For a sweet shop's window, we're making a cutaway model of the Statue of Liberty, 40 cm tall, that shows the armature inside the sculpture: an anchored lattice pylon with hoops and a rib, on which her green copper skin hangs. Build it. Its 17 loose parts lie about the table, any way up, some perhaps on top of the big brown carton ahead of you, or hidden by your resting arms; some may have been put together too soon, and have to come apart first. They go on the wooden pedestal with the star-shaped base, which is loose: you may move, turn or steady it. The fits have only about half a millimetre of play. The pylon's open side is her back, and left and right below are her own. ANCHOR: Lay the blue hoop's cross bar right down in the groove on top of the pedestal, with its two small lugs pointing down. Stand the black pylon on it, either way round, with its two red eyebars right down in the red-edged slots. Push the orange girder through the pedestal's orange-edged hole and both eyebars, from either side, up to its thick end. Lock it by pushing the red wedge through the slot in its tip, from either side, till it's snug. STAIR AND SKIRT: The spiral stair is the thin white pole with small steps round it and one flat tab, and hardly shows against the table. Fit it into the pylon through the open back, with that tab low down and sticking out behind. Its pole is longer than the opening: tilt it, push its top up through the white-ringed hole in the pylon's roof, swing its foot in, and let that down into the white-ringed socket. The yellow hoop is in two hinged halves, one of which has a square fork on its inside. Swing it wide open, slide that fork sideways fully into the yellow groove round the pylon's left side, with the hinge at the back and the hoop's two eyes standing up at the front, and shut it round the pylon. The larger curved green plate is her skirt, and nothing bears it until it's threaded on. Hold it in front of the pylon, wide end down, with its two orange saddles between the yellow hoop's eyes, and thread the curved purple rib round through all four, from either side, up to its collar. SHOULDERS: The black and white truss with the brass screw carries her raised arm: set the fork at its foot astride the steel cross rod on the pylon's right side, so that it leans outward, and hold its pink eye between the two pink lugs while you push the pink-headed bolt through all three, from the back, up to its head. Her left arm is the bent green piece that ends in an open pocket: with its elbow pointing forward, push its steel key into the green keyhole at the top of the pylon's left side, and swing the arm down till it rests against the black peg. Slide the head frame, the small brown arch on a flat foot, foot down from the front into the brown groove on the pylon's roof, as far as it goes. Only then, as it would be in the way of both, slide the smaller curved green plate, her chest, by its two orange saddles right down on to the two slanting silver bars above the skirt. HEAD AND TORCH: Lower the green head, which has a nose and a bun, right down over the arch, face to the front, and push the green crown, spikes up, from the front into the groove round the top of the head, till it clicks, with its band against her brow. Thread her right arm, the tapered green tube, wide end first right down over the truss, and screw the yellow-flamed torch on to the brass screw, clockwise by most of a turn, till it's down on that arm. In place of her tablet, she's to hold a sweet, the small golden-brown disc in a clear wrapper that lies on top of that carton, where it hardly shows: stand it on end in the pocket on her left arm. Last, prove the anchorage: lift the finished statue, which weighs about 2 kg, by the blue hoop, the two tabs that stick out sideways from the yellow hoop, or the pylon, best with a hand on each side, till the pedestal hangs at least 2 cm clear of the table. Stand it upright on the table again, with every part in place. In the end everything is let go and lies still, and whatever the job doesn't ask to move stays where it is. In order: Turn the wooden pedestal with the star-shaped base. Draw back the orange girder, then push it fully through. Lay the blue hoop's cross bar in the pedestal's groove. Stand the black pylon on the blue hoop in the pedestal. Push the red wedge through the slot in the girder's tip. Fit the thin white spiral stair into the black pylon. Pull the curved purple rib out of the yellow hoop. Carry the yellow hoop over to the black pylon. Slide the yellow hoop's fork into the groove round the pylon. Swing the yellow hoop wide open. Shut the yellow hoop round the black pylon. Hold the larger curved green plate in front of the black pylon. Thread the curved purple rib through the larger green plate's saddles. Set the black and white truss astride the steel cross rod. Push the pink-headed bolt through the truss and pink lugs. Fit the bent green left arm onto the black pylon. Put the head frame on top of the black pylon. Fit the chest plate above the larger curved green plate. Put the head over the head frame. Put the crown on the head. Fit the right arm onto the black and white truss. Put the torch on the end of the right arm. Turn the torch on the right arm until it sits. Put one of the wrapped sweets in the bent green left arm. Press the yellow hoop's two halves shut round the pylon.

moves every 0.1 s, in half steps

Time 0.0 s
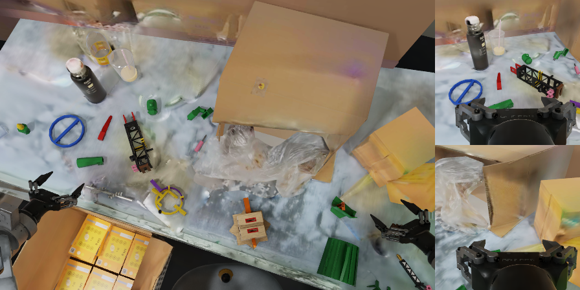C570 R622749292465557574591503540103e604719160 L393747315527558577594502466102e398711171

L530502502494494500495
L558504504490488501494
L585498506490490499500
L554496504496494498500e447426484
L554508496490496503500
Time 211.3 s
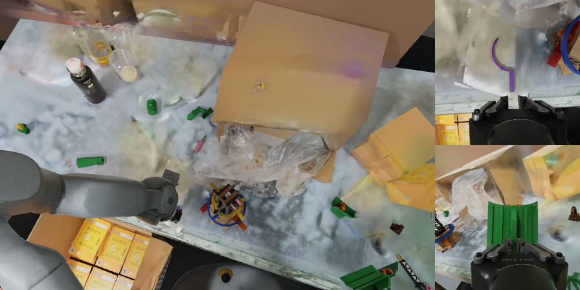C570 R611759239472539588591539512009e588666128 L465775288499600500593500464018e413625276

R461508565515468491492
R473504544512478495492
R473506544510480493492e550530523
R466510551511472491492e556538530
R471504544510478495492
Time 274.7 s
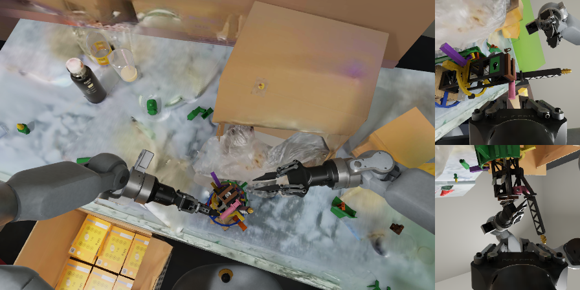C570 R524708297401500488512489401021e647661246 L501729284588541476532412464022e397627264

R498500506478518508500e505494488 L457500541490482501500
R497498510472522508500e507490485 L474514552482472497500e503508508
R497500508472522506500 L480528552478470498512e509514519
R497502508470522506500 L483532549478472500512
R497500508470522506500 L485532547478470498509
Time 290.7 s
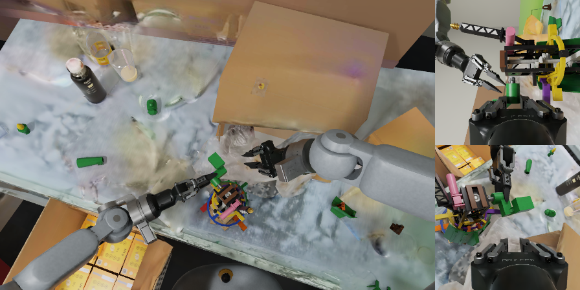C570 R520727320445580524469454583021e638644261 L502732310590499543500600500024e376691219

hold
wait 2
L502504496500498498490
L504504494
L504502494
hold
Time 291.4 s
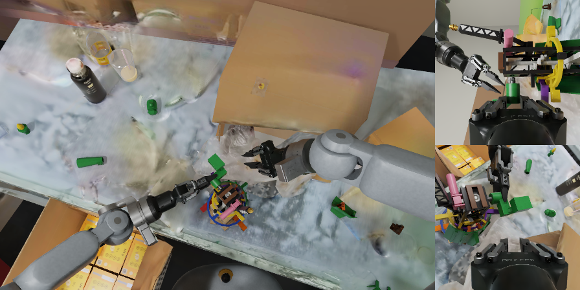C570 R520727320445580524469454583021e638644261 L502733309590499544501600500024e376691218

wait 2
L504498498502500498490
L506498496
L504502496
L504502496
L504500496
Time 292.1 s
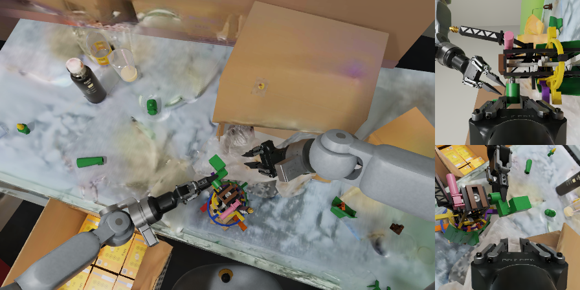C570 R520727320445580524469454583021e638644261 L503733309590498544501600501024e376691218

L504500496
L504502494
L506502494
L506500494
L504500496
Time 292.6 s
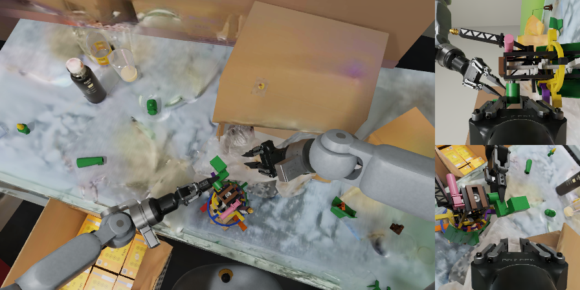C570 R520727320445580524469454583021e638644261 L503733308590498544501600501024e376691218

L504500494
L504500496
L506500496
L504500496
L506500494
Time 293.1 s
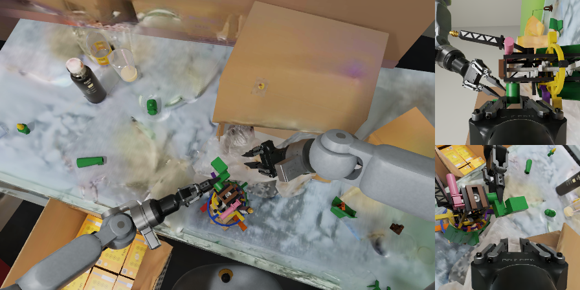C570 R520727320445580524469454583021e638644261 L504733307590498544501600501024e376691218

L506500496
L504500496
hold
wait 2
L500502500496500504490
L500502500493500509490
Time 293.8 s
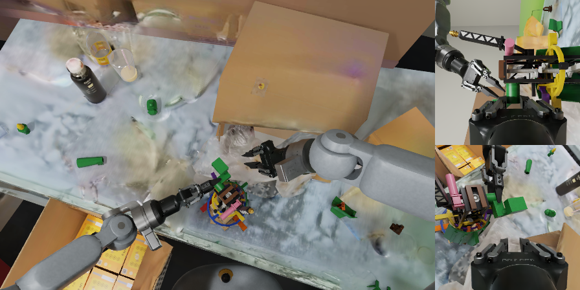C570 R520727320445580524469454583021e638644261 L504733306590500544500600499024e376690218

L500502500489502517490
L500502500483502521490
L500502500483500521490
L500502498483500521490
L500502498483500521490
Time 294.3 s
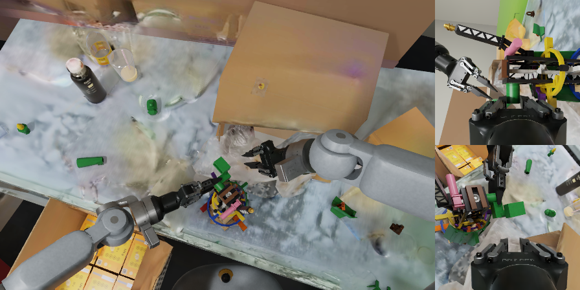C570 R520727320445580524469454583021e638644261 L504734306588523542482597484024e373683218

L500500498483502521490
L500502498483502521490
L500502500483500521490
L500500500483500521490
L500500498483502521490
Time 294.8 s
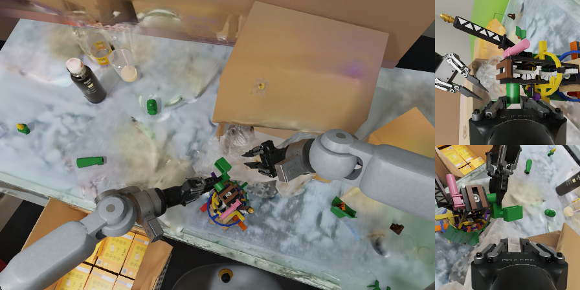C570 R520727320445580524469454583021e638644261 L504735306581546536464588469024e374682222

L500500500483500521490
L500500500483500521490
L500500500483502521490e513508545
L500500500483500521490e516508551
L498500500483500521490
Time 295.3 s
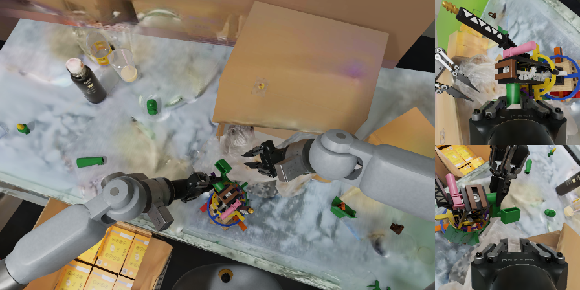C570 R520727320445580524469454583021e638644261 L504735306570566527448573456024e377685233

L500500500483500519490
L500500502483500519490
L500500502483500519490
L498500502483500519490
L498500502481500521490
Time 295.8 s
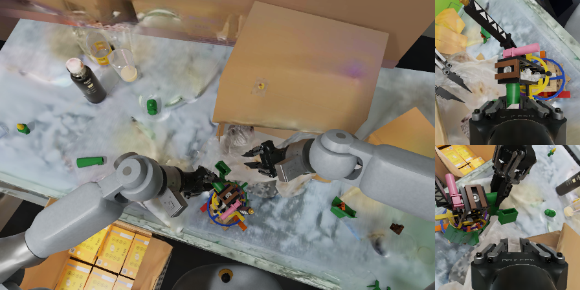C570 R520727320445580524469454583021e638644261 L503736305556582515436554446024e385688248

L498500502481500521490
L498500502483500519490e531470568
L498500502483500519490e529454566
L496502502481500521490
L498502502481500521490
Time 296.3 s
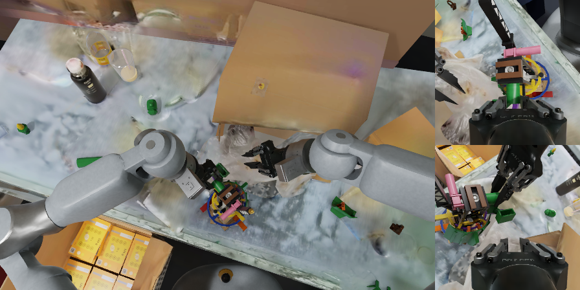C570 R520727320445580524469454583021e638644261 L502736304539592501427532439024e394682265

L498500502481498521490e538448559
L498500502481498521490e536434556
L496500502483500521490
L496500502483500521490
L496500500481498521490e545412547
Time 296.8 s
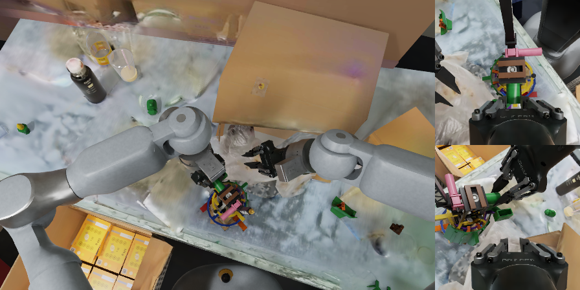C570 R520727320445580524469454583021e638644261 L502736304521597486424507436024e404670278

L496500502489498513490
L498500504
hold
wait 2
L500500502500500500514
L500500502500500500509
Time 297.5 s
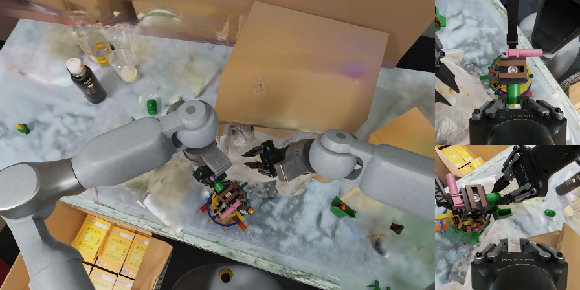C570 R520727320445580524469454583021e638644261 L502736304517597483424502435028e407663281

L500500500500500500506
hold
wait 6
R529502490500498494506
R559506482499496488506
R567504481501496488505 Le498466500
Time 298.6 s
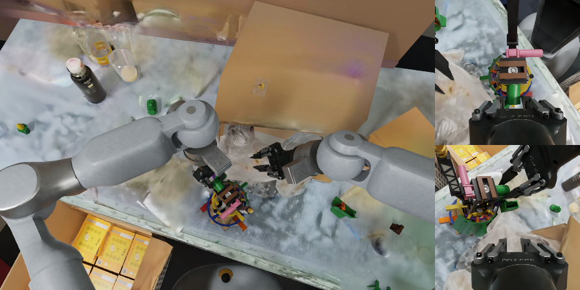C570 R527728318449583523466456583026e641644257 L502736304518597483424502435032e407662281

R567504481501496490500 Le498454500
R569504479501494488500 L496500502
R569506479501496488500
R565506479501496488500 Le500466498
R567508477499496488500 Le502454498
